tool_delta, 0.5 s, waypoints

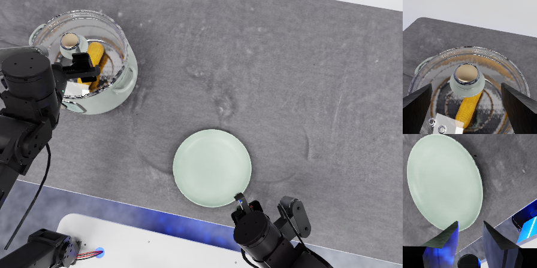R 87 687 9, -24 87 44, 41 50 -76, 25. L -281 550 314, -13 48 87, 99 3 14, 72. Camera 806, 0 96 26, 100 0 0

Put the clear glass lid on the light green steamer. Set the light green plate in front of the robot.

R501502500499500500501 L499500499501500500501
